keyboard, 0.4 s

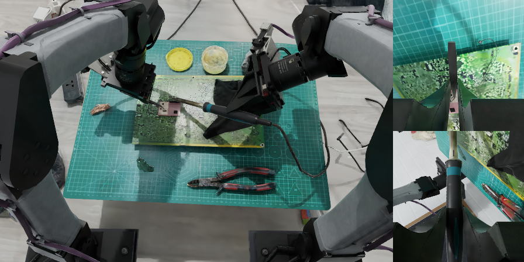R 71 497 241, -84 54 -9, 55 83 -11, 21. L -129 579 310, -24 97 4, 27 3 96, 8. Camera 631, -1 93 36, 100 1 0

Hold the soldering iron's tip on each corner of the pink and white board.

R> d5 r5 s7 k5 e2 x21 L> f1 s2 x8
